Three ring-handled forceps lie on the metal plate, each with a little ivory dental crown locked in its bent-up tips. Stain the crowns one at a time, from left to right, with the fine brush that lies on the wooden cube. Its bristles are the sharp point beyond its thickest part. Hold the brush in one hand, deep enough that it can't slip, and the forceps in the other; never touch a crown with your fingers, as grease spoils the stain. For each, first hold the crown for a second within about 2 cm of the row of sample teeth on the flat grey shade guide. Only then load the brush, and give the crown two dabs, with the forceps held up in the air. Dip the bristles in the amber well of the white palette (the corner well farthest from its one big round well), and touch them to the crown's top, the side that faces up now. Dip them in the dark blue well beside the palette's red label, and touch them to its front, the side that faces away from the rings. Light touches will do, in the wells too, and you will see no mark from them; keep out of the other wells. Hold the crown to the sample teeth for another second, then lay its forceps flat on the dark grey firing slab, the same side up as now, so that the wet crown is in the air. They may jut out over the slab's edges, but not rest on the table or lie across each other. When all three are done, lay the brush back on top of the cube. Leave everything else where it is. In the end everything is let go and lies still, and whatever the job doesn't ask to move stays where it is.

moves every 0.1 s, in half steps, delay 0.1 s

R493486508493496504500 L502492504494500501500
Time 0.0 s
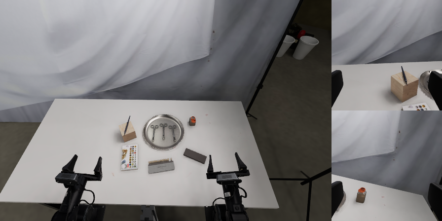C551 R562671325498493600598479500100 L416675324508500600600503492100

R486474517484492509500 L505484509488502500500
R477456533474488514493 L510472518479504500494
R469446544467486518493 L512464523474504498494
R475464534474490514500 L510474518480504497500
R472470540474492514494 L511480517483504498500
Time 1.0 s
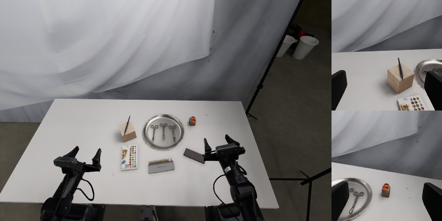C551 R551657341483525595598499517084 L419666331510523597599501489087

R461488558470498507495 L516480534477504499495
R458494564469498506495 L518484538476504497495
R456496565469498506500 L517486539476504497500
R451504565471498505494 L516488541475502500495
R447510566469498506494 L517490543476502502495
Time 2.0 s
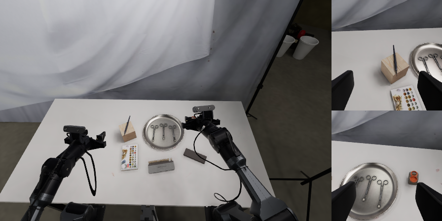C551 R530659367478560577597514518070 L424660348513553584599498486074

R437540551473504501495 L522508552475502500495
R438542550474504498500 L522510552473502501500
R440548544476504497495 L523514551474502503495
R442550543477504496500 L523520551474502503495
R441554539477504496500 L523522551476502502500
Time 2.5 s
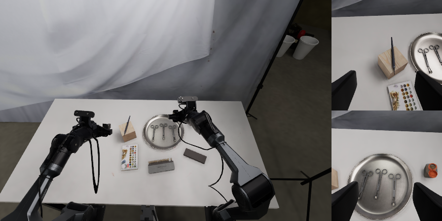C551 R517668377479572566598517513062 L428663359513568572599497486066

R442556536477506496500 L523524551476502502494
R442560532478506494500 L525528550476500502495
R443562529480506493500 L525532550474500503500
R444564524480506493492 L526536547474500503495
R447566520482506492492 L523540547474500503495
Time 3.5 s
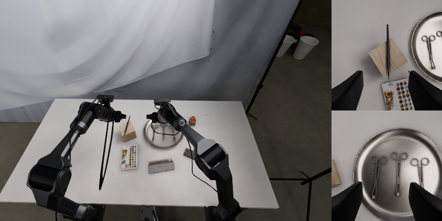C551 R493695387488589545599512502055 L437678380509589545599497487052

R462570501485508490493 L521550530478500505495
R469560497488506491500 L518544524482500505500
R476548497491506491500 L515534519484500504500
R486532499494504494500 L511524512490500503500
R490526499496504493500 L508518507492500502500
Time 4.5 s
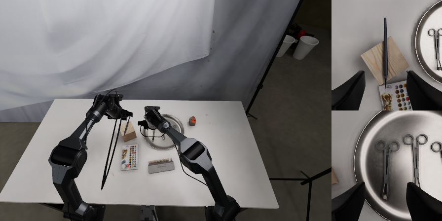C551 R483711386496593536600506496048 L440689387506595532599498488048

R495518498497504495500 L508510502
R496516497497504495500 L508510502495500503500
R499510498 L505506502
R502504499 L504504500
R504502498 L504502498
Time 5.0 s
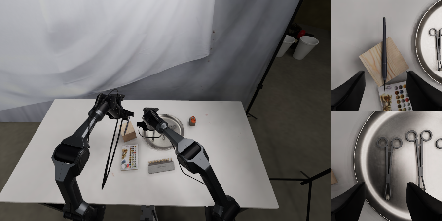C551 R482714386497594534600505495048 L441690388505595530599498488048

R504502498 L504502498
R504502500 L504502498
R504502498 L504502498
hold
hold
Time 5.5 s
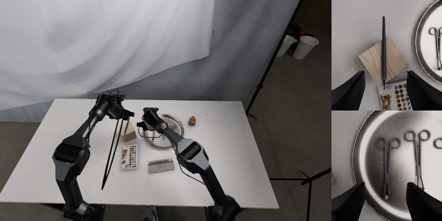C551 R482714386498594534600504494048 L441691387505596529599499488048

hold
hold
R501522511500500500492 L498524505496500500493
R501544522499500498492 L499548510491498500493
R500566530497500499490 L498572513488498502490
R499574535498500501493 L499582514488496502493
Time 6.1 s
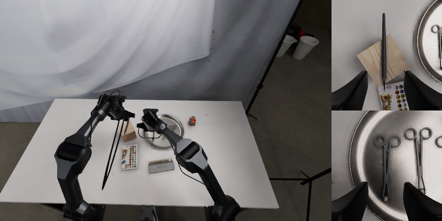C551 R482720386500595532600502494038 L441697388503597524599500488038

R501554531 L499562514491496500500
R500544530501500502493 L498554513493498499493
R497536529501498502493 L497548511494498501493
R497532527 L498542513496498500500
R499530523 L498536513496498500500
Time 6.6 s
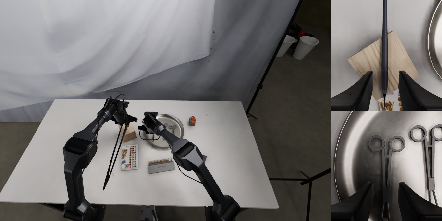C551 R482731391502595531600500494029 L442710389501599516599501489029

R501522518 L497524511
R500516516 L499520510
R498510517 L499516510
R498510517 L498516508
R498510517 L497520506499498498500
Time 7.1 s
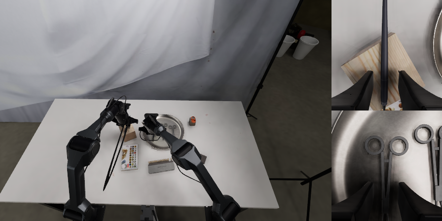C551 R482736392503595530600499494029 L442714390501599515599501489029

R500510516 L496522505
R500510516 L497522504
R499506514 L497512504
R500504512 L497506504
R501504511 L497504504
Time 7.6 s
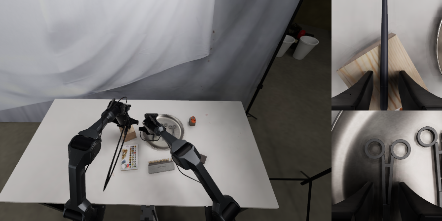C551 R482737393502595531600500494029 L442717390500599514599501489029

R501504511 L497504504
R500504509 L496506502
R500504509 L496504502
R501504506 L496504502
R502504504 L496504500
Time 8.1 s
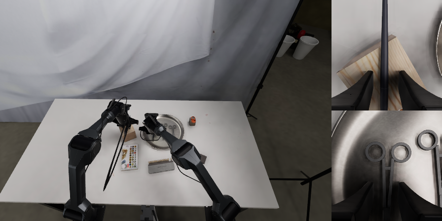C551 R482737394501595532600501494029 L442717391501599515599501489029

L497504499
L499504498
L499504498
L497504499
L499504498
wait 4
R499504498499500498492 L499504498498500501491
R499506498500500500492 L500504500500500500491
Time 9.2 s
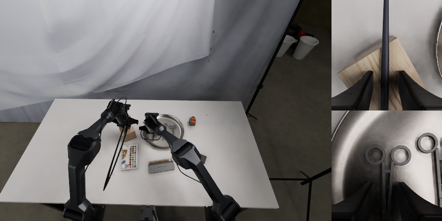C551 R482737395500595532600502494025 L441717391501599515599500490025

R498506496500500500475 L502504499500500500476
R498506496500500500478 L502504499500502500479
R495504496500500500490 L499504498499502503493
R495504496499500498490 L501504497498500501493
R495506496499500498490 L501504497498500501493
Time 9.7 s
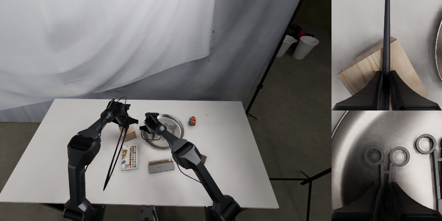C551 R482737395500595532600502494011 L442717391502599516599500490008

R497484495 L500484496
R499464494 L499464494
R502450495 L497450495501502502493
R500434496501500502490 L497434499504502500493
R496440500 L501436506509500500493
R493446504506498503490 L504442511512500498493
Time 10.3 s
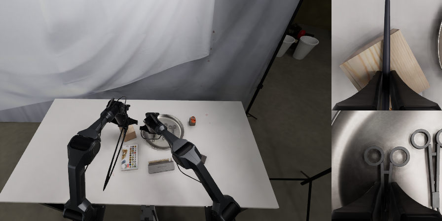C551 R483735393502596529600500493011 L441715389500599511599501490008

R492452507506498503490 L505450513512500498493
R494456506505498502490 L502456512510500497493
R494458506505498502490 L502456512510500497493
R494460506505498502490 L504456511510500497493
R496468505505498502490 L505464509508500498493
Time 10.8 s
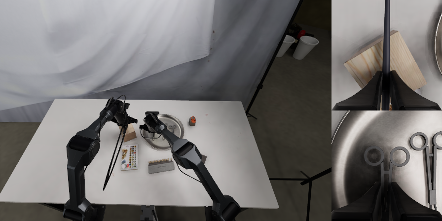C551 R483732394501595530600501494011 L441712390501599514599501490008

R497476504 L503476505
R496486502 L501490502
R498496501
hold
R503504501
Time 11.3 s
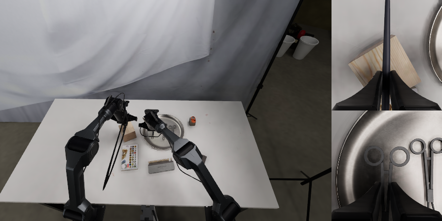C551 R482729394500595532600502494011 L441709391501599516599500490008

R503504501
R503504501
R502504499
R502504499
R500504500
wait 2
R495502491501494502490 L503502501502492499493
R491500484503490501490 L504502500503484496493
R487498473505480502490 L502504499503470496493
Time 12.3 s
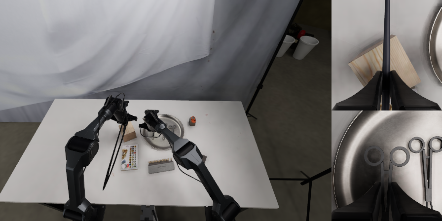C551 R483730392501595531600500496011 L441708391501599516600500494008

R481490469509474504490 L501506497504462495493
R479486461510466506490 L501506497504458495493
R478486455513462507490 L504508498504456495493
R479488450513458507490 L504506498504456495493
R477488446511458508490 L503506496504456495493
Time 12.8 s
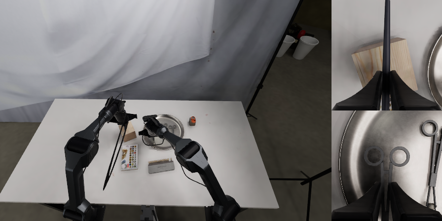C551 R482730383493594534598501518011 L441709390498598518597498523008

R476488444511456508490 L503508496504456495493
R475488443512456509490 L503508496504456495493
R475488441512458509490 L503508496505458493493
R475488441512458509490 L503508496505458493493
R475488441511458508490 L503506496504456495493
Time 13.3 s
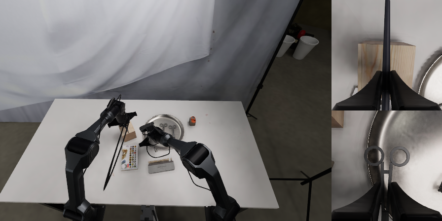C551 R479729370480592535588501548011 L440710389495598519585494552008

R475488441511458508490 L503506496504456495493
R476496444509460509490 L501508493503456496493
R478504448509462509490 L499512489501456497493
R482518467507476508490 L499514489501456497493
R487526484504488507490 L499514489501458497493
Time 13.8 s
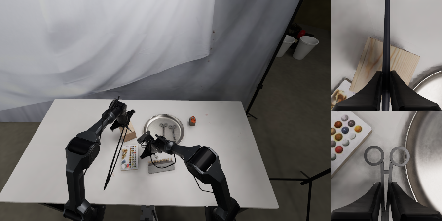C551 R477731359469590532570499571011 L440710389491597520565490576008

R489518497504498507490 L499514489499472498493
R492512502 L499514489499470498493
R494508501 L499514489499466498493
R496506502 L499516489498460496493
R496506502 L499516489498458496493
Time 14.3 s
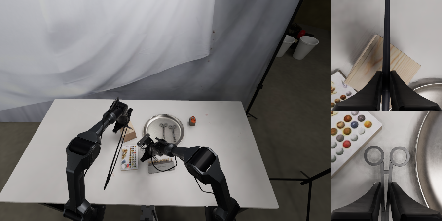C551 R476732358466588533569500572011 L440710389489597521543486589008

R496506502 L499518489498456496493
R496506502 L500518491499456498493
L500518491499456498493
L500518491499456498493
L500522491501458497493
